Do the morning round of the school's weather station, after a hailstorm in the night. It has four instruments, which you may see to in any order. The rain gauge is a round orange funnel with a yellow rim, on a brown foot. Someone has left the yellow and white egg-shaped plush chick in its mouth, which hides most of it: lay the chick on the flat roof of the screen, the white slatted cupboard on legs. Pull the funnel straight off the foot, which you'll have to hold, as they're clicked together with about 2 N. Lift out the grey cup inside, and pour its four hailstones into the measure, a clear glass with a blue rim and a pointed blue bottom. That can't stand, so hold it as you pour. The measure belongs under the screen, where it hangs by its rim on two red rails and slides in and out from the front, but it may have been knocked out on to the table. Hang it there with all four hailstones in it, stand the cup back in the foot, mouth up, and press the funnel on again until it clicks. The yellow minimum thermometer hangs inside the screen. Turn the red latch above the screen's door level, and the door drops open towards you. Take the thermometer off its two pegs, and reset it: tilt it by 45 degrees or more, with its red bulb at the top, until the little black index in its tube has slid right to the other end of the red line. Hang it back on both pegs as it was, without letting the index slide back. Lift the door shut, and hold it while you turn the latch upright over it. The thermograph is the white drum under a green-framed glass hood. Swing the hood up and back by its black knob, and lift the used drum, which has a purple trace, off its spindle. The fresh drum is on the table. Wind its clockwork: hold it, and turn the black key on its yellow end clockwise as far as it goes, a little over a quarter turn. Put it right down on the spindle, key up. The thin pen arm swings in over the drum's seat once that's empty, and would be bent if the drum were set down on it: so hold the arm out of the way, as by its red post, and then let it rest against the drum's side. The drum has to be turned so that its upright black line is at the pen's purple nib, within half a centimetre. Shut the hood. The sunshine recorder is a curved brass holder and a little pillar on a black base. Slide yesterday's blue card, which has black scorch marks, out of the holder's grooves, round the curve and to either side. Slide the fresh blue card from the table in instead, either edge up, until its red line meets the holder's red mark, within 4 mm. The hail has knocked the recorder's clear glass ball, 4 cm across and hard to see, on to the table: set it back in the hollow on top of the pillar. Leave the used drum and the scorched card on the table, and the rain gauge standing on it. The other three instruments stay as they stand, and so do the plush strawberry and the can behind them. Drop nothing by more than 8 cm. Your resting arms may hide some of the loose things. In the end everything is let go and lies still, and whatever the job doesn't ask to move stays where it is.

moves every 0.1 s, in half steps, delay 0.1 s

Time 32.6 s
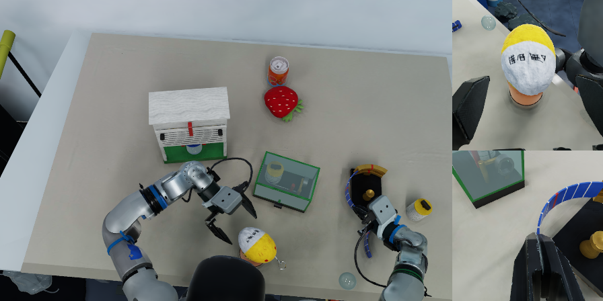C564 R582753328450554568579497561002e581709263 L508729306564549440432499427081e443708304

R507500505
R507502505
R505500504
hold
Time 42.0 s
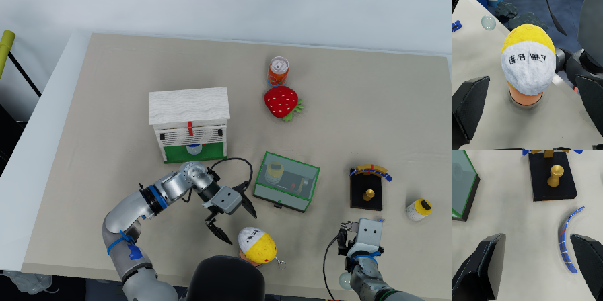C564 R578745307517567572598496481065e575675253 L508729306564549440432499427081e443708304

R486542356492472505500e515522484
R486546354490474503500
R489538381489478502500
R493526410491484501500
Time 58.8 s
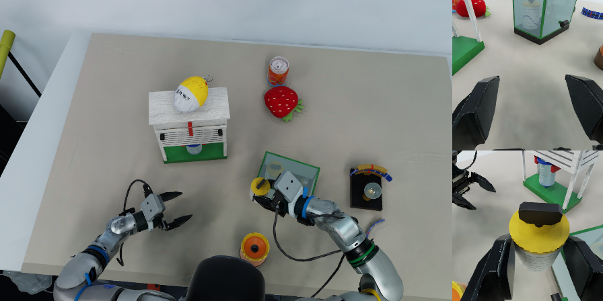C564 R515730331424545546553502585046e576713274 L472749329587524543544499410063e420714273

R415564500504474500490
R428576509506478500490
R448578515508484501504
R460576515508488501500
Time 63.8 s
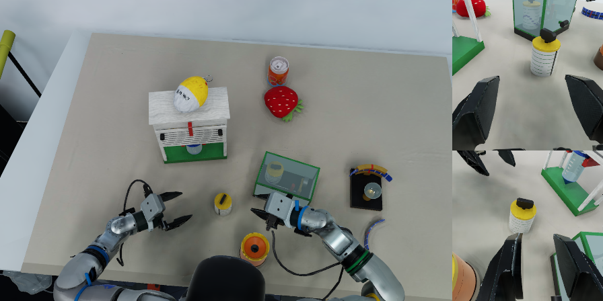C564 R517737326423547543536475590028e578713269 L472749329587524543544499410062e420714273

R556446500571500471500
R555476508576500469500e508484443
R550526508576500469500e501522451
R552554509577502465500
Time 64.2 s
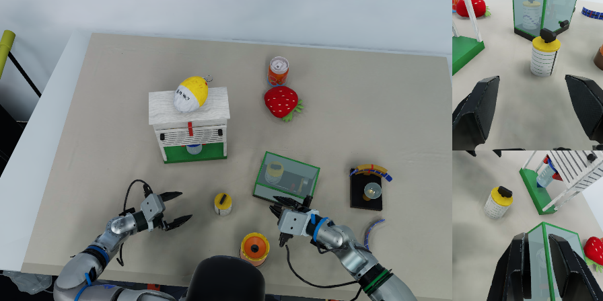C564 R527731324432540561530439573022e582706258 L472749329587524543544499410062e420714273

R545590504573502465500
R540620496564500466500
R529612490545500472500
R522594487528498476500
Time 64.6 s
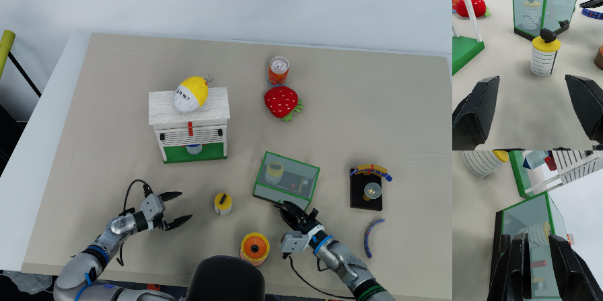C564 R534746326439522576519411541022e579717253 L472749329587524543544499410062e420714273

R515552489513498488500
R507528492504498495500
R504508495
R501504498
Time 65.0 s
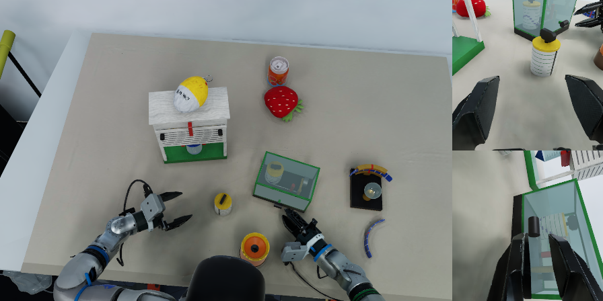C564 R536754325440519578512406532022e577722253 L472749329587524543544499410062e420714273

hold
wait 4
R498502506
R493504512
R487508523
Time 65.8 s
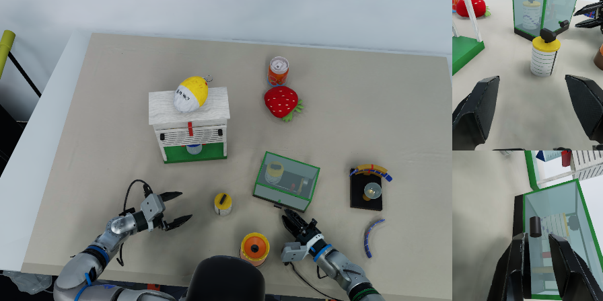C564 R536755325440519578512406532022e577723253 L472749329587524543544499410062e420714273

R482514530
R483514528
R488512521
R494508511
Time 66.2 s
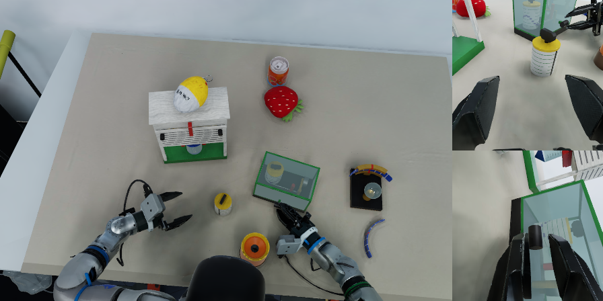C564 R533756330440518578512406532022e575726257 L472749329587524543544499410062e420714273

R498504506
hold
hold
hold
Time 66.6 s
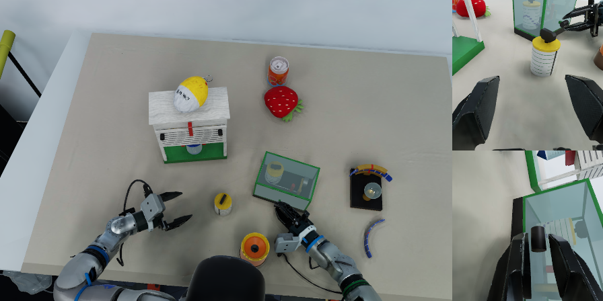C564 R532757331440519578512406532022e574726257 L472749329587524543544499410062e420714273

R499496502500502500500
R500490504496504500500
R502476507491506501500
R507466511486510503500
R511448521477518504500
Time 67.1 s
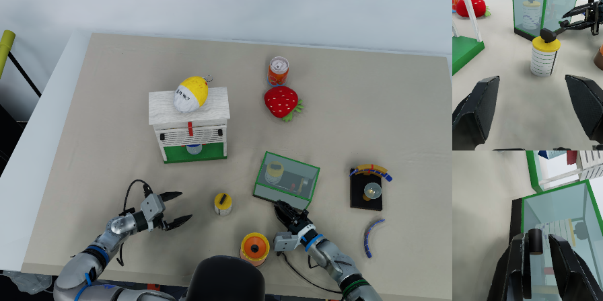C564 R532755331441523578511407536022e575725257 L472749329587524543544499410062e420714273

R514434531470522506500
R519428541466524504500
R521430546464524504500
R524440550463524501500
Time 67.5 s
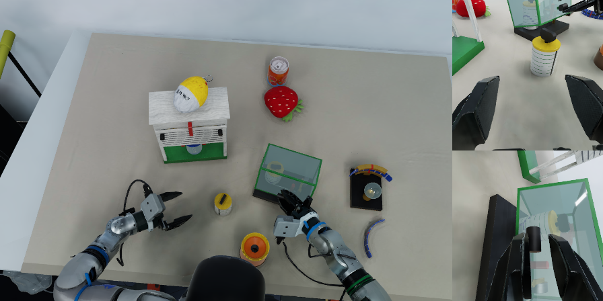C564 R534746336450536578516415550022e577721260 L472749329587524543544499410062e420714273

R525448552461522500500
R530462556460522500500
R533472559458522499500
R537488561456522496500
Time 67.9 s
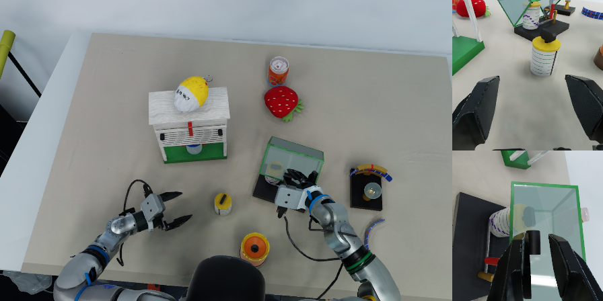C564 R537736346459553574521426564022e576716271 L472749329587524543544499410062e420714273

R536498563456520496500
R538508563455520494500
R540514564455518494500
R538520553462516492500
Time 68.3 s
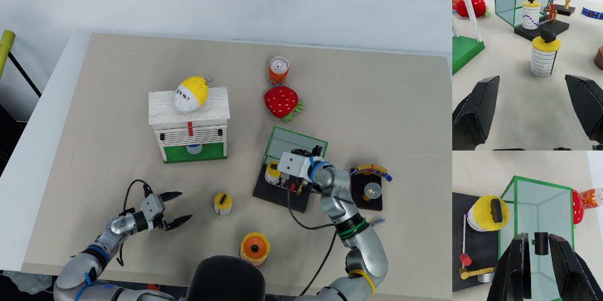C564 R541733358467570563527443577022e570709286 L472749329587524543544499410062e420714273

R536522541469512493500
R529518526479510494500
R526516516483508494500
R518512504491504496500
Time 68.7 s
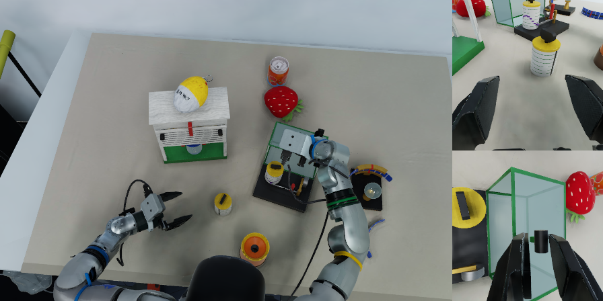C564 R545735366473580554530454584022e561704295 L472749329587524543544499410062e420714273

R510502502
R504496501
R502496501
R504496501
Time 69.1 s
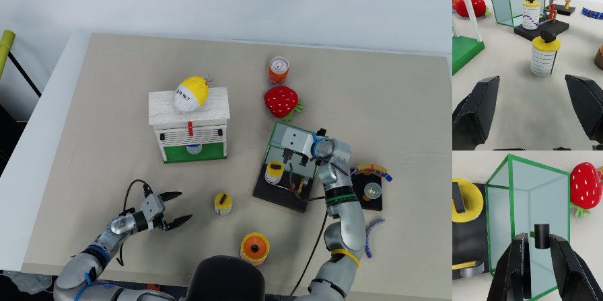C564 R546737366474582551531457585022e559703296 L472749329587524543544499410062e420714273

R502494501
R502494501
R502496501
R499496502
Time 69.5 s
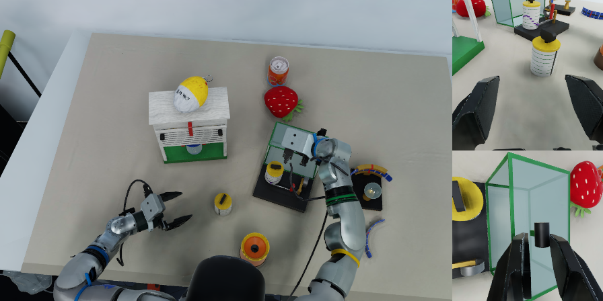C564 R547737366474582551531457585022e559703296 L472749329587524543544499410062e420714273

R499496502
hold
hold
hold
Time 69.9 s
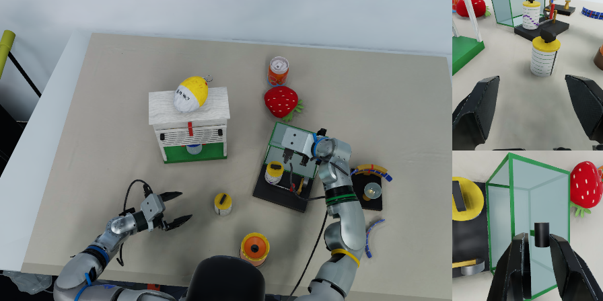C564 R546736366474582551531457585022e560703296 L472749329587524543544499410062e420715274

hold
R504490495 L533516497
R506482489 L565532497
R507460477499502502500 L593546492
R502444467497506507500 L596552489
R484438458488522526539 L563536492
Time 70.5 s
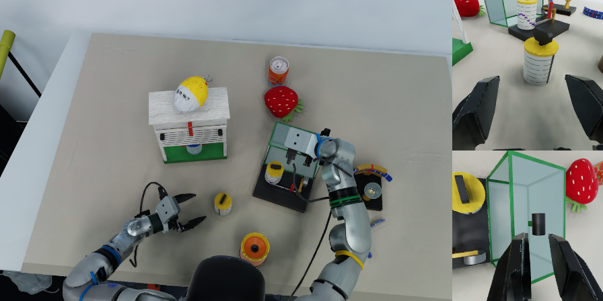C564 R549732363476582551531456584022e562702295 L483754329587523543545499411062e423721275

R458444452482534542539 L531520492
R448490451477542551527 L506506496
R451530448476546553508 L508500496
R454578451477544549500 L507498498
